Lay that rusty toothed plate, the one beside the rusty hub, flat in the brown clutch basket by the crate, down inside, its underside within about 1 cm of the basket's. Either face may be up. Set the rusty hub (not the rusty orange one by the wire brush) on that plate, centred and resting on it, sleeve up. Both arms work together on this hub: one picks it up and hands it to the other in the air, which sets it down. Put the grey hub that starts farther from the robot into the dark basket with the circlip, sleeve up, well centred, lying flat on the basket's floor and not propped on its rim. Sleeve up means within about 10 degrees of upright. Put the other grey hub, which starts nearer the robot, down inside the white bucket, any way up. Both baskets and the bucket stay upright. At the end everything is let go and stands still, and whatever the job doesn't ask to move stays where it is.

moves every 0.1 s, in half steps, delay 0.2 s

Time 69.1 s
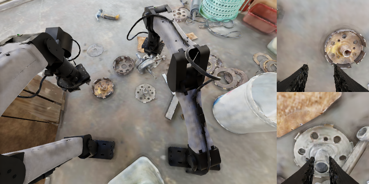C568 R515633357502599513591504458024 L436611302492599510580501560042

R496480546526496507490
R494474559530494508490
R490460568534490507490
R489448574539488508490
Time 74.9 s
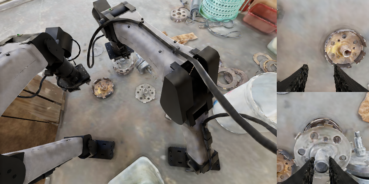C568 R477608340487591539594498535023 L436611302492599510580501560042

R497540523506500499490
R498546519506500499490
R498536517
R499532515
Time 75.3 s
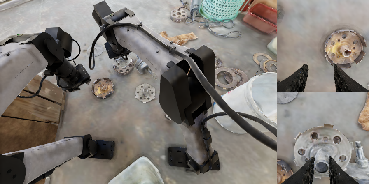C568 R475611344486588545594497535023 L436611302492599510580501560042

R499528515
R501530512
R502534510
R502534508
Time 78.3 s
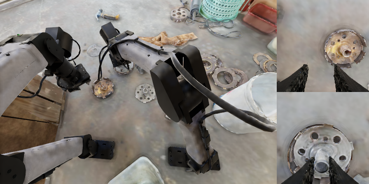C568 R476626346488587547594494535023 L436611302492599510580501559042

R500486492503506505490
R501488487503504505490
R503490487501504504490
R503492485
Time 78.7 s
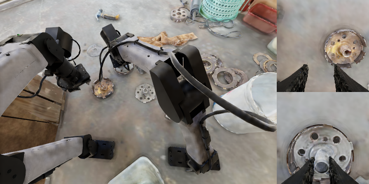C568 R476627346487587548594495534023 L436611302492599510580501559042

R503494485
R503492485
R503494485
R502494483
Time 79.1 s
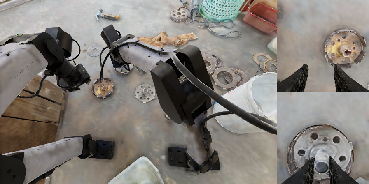C568 R476627346486586550594495534023 L436611302492599510580501559042

R502492483
R503492485
R503494485
R501494485
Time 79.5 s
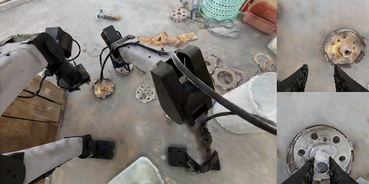C568 R476627346486585550594496533023 L436611302492599510580501559042

R501494487
R500494490
R499492494
R499492496
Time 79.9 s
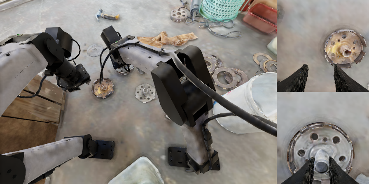C568 R476628345487586550595496532023 L436611302492599510580501559042

R500492498
R498492500
R497492503
R497492505
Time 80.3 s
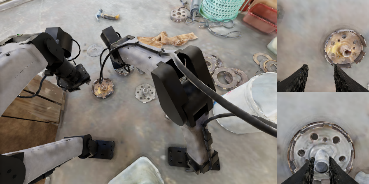C568 R476628344488587548595495532023 L436611302492599510580501559042

R497492505
R495492505
R495492505
R497494505502500502508
R499498504500500500500
R497502507
R498506509500500502500
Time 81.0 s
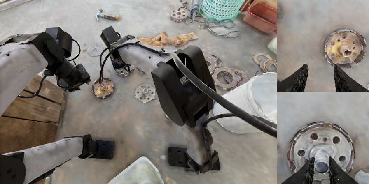C568 R476628343488587548595495532023 L436611302492599510580501559042

R498510511499500504500
R497514515
R498518517
R494522520499498506500
R493524522499498506500
R493528524499498506500
R493526524
R493526524
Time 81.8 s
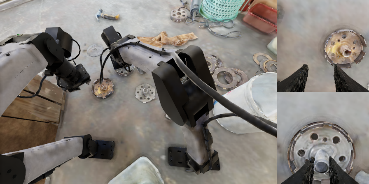C568 R476628343487587547594497533024 L436611302492599510580501559042

R493526524
R493526524
R493524524501500504516
R493524522503500503516
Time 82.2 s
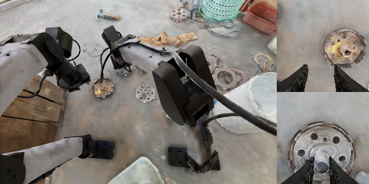C568 R476628343486587546594498533024 L436611302492599510580501559042

R499526515500500500509
R508538500495500495500
R513536493492500493500
R510522492495502495500
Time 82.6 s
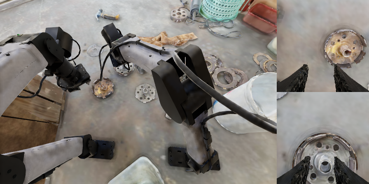C568 R474627347482585550594500534039 L436611302492599510580501559042

R507508492
R507504492
R505504493
R505504493
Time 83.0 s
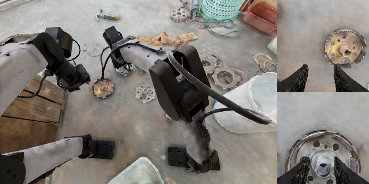C568 R475630347483586548594500534039 L436611302492599510580501559042

R505504493
R505504493
R505504493
R503504493
R503502493
R501500496
R501498496
R500496498
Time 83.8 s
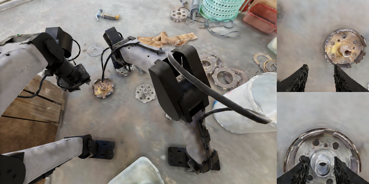C568 R475631347484586547594499534039 L436611302492599510580501559042

R500496498
R500496498
R500496500
R500494500
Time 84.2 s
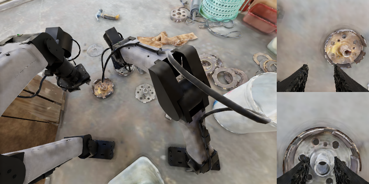C568 R475631346484587547594499533039 L436611302492599510580501559042

R500494500
R498494500
R498486500
R498480502
R502460498500500500506
R501440494502500502506
R507426474503500503505
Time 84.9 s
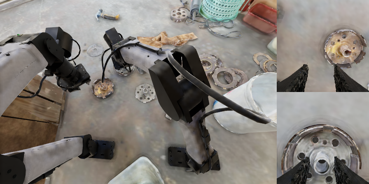C568 R476632345485588545594499533040 L436611302492599510580501559042

R515414456503502503500
R522426434
R525454417498502500500
R526480411495502497500
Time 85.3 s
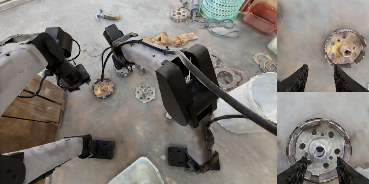C568 R479625341486588545595499532046 L436611302492599510580501559042

R529490418495504497500
R538490422497504497500
R543484427498504498500
R549480434500504500500
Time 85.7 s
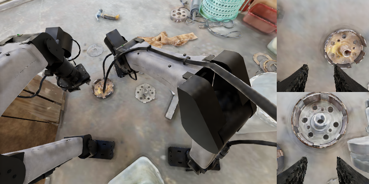C568 R484623326487590541595499531046 L436611302492599510580501559042

R554480439500504500500
R559484442500504498500
R539488465
R539496471500502500500
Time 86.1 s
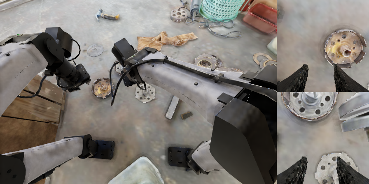C568 R493621314489592538596499530046 L436611302492599510580501559042

R540504475498502498500
R545506472
R539498481
R524494489
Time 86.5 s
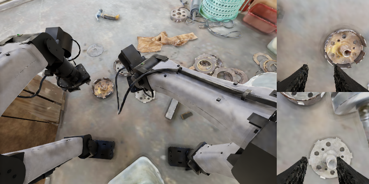C568 R499622308491593536596498529046 L436611302492599510580501559042

R515500495502500502500
R510506498
R510510498
R509508502
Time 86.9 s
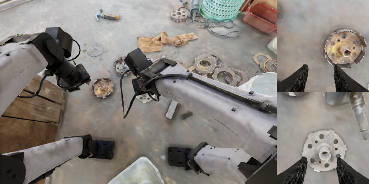C568 R504623305492593536596498527046 L436611302492599510580501559042

R504500509505498505500
R499500513508498507500
R495502513508498507500
R495502513508496507500
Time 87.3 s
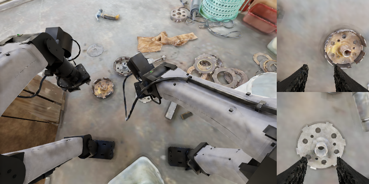C568 R506626302494594534596497526046 L436611302492599510580501559042

R493498514508496507500
R491494514508496507500
R493492514506496507500
R493492514505496505500
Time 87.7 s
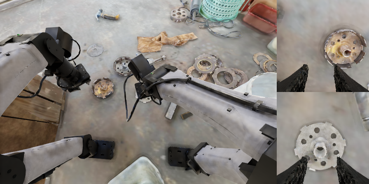C568 R507627302494594534596497526046 L436611302492599510580501559042

R495492513505496505500
R494492511505498505500
R493494508
R497496503
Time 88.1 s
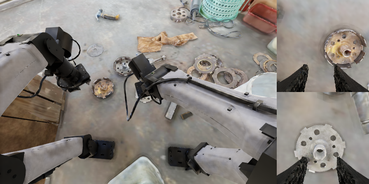C568 R506627304493593535596497527046 L436611302492599510580501559042

hold
hold
hold
hold
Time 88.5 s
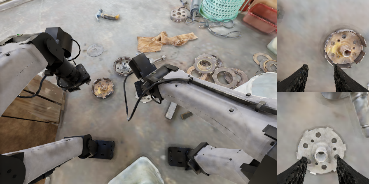C568 R506626304491593537596498527046 L436611302492599510580501559042

R500506500
R498512500
R498522500
R496530501
R494536501
R494540501
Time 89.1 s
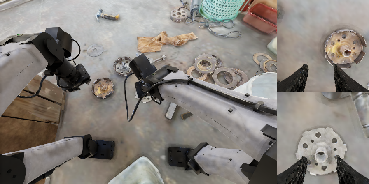C568 R506627304491592537596499527046 L436611302492599510580501559042

R494542501
R496542499
R496534499497500497493
R496528499497500497493
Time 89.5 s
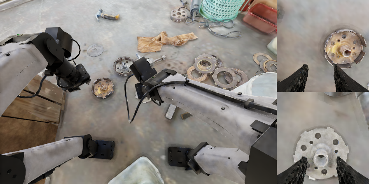C568 R506630305490592538596499527046 L436611302492599510580501559042

R495524497
R497524497
R499524494495500497500
R499526494493500495500
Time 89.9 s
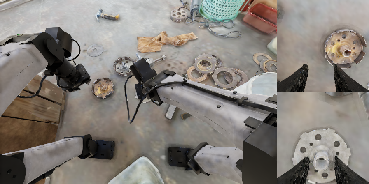C568 R505631305490592539596499527040 L436611302492599510580501559042

R498526492493500495500
R499520496
R498506498498500498460
R496500501500500500460
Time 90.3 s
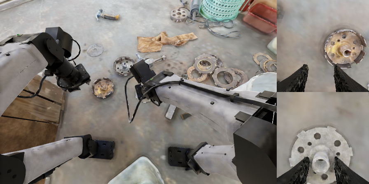C568 R506634305491593537596498527040 L436611302492599510580501559042

R498498500500500500478
R498498500500500500478
R498498500500500500478
R498488500
R498480500
R500454498502504500490
R499428496
R507406478504512501490
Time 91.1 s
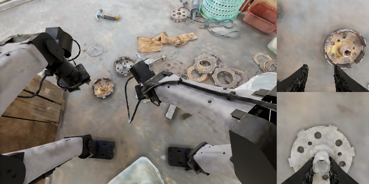C568 R506635304491593536596498527023 L436611302492599510580501559042

R515386464509520502490
R529396445511526502490
R541416434508530500490
R549440434508530498490
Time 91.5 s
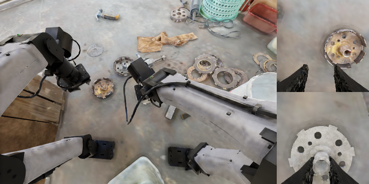C568 R506626299493594534597499523023 L436611302492599510580501559042

R570454438505534495490
R586458444503536493490
R578460463505532493490
R592448490507534494490
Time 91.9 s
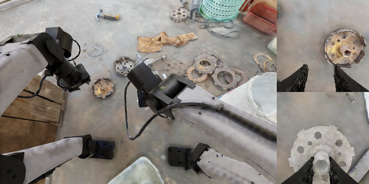C568 R510617290495593537599501511023 L436611302492599510580501559042

R609438511505536493490
R632424531507540492490
R632406541509538494490
R625396547511532495490
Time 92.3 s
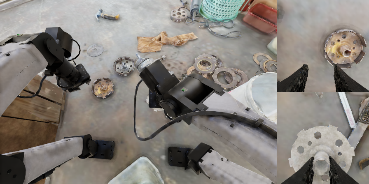C568 R523612288503593537600499494023 L436611302492599510580501559042

R622396545509528494490
R619402540507526494490
R616408536503524495490
R612416537501524496490
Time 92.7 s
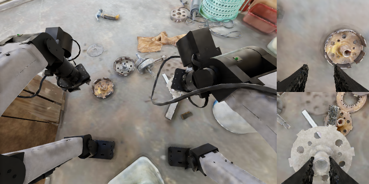C568 R543599297513591539595500470023 L436611302492599510580501559042

R612416537499524496490
R610414537501524496490
R610412535501524496490
R598424520502522498490
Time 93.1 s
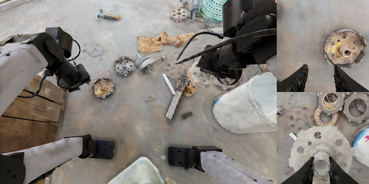C568 R561587306521591537588499453023 L436611302492599510580501559042

R589434505502520498490
R570448491500516498490
R565456468498512500490
R565462451498512500490
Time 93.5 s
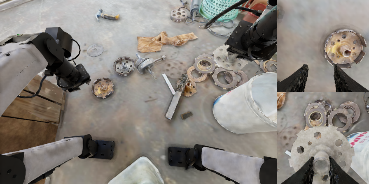C568 R578577312527590534580499440023 L436611302492599510580501559042

R559468444498510500490
R555470435498506500490
R548470430500504502490
R548468420502504502490
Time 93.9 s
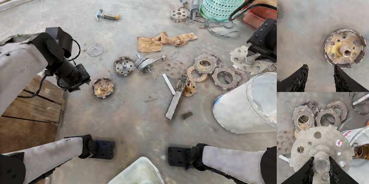C568 R588575306528592528574498432023 L436611302492599510580501559042

R531466434
R525466429505498497490
R525474425502498498490
R532482419500502500490
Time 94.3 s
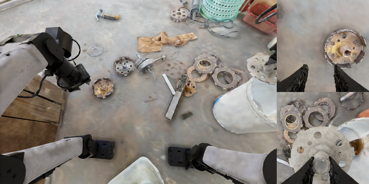C568 R597574298528593525570499428023 L436611302492599510580501559042

R524486431
R514486444500498500490
R508486453
R509486455502498500490
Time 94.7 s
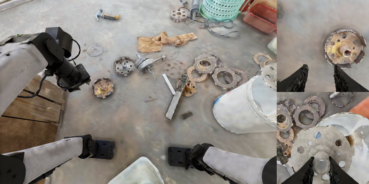C568 R604573288528594522566498425023 L436611302492599510580501559042

R505486458
R500484463
R497484466504498499490
R497484468
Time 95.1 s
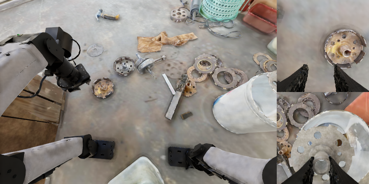C568 R607574283526594521566498425023 L436611302492599510580501559042

R495486468
R495486468504500499490
R494484473
R491482479
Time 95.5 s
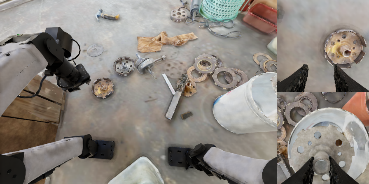C568 R609575281526595520565498424023 L436611302492599510580501559042

R488482484
R486482485503496497490
R486482485
R486482485
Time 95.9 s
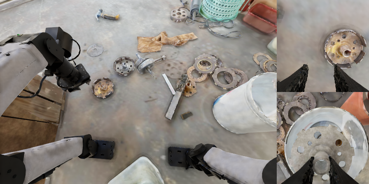C568 R609575279525595520564499424023 L436611302492599510580501559042

R489484486
R492490490
R497498497
hold
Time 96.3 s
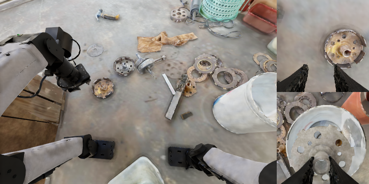C568 R608573278527594521565499424023 L436611302492599510580501559042

R502504502
R502504502
R502504502
R502504502
R502502502
R503502503
R503502503
R502502502
R504510501
R506518501498502502490
R508542500497502503490
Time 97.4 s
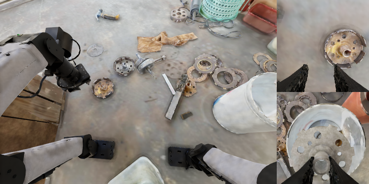C568 R607573277526594522566499425023 L436611302492599510580501559042

R515554503498504502490
R517570504498504502490
R524570505500504500490
R523548509
